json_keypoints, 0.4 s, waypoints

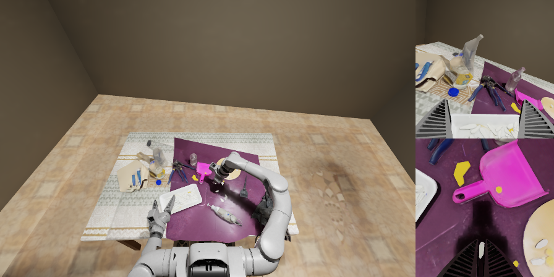R 539 -72 52, 14 18 -97, 79 -61 0, 9. L 357 260 183, 93 0 -36, 13 -94 32, 119. Camera -61 26 1289, 64 -3 -77, -1 -100 3
{"right": {"points": [521.8, -94.3, 169.2, 527.4, -63.7, 52.5, 550.1, -81.1, 52.5]}, "left": {"points": [244.9, 259.2, 226.4, 365.6, 194.4, 205.2, 348.2, 324.8, 161.3]}}

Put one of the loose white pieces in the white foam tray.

{"right": {"points": [454.0, 36.9, 167.0, 461.8, 65.0, 50.0, 480.4, 48.4, 49.9]}, "left": {"points": [244.9, 259.2, 226.4, 365.6, 194.5, 205.2, 348.2, 324.8, 161.4]}}
